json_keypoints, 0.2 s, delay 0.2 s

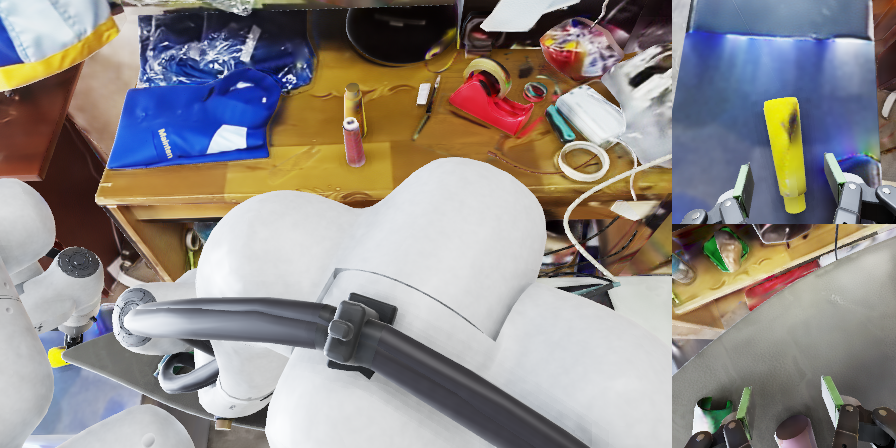R 334 246 -28, 35 -9 -93, -24 -97 0, 66. L 368 686 -257, -12 45 -89, 97 26 -1, 70. Camera -5 -9 845, 53 9 -84, 5 -100 -8
{"right": {"points": [291.7, 256.9, 83.4, 344.3, 287.8, -28.5, 323.4, 204.1, -28.2]}, "left": {"points": [383.1, 632.6, -151.0, 411.6, 697.8, -257.6, 324.5, 674.4, -257.1]}}

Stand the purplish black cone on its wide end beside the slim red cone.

{"right": {"points": [229.0, 263.6, 76.1, 252.2, 304.8, -42.2, 249.2, 219.1, -41.6]}, "left": {"points": [382.9, 632.7, -151.0, 411.6, 697.9, -257.6, 324.3, 674.4, -257.1]}}
